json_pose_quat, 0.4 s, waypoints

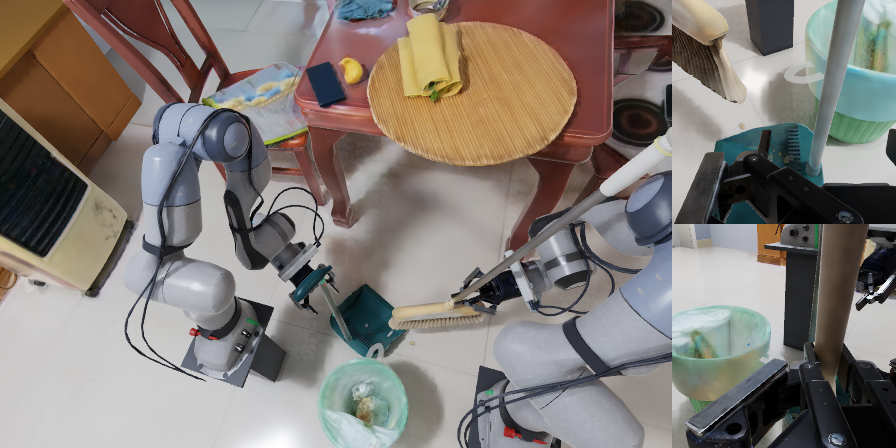R 230 -205 381, -47 87 -17, 87 48 5, 19. L 151 159 294, -39 -76 -52, -89 46 1, 87. Camera -182 -162 1498, 43 27 -86, 30 -94 -15
{"right": {"position": [0.230, -0.205, 0.381], "rotation": [0.543, -0.374, -0.669, -0.344], "gripper": 0.019}, "left": {"position": [0.151, 0.159, 0.294], "rotation": [0.419, 0.456, -0.743, 0.252], "gripper": 0.087}}

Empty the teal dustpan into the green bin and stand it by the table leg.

{"right": {"position": [0.231, -0.206, 0.380], "rotation": [0.546, -0.376, -0.666, -0.343], "gripper": 0.000}, "left": {"position": [0.133, 0.152, 0.285], "rotation": [0.423, 0.441, -0.750, 0.253], "gripper": 0.088}}
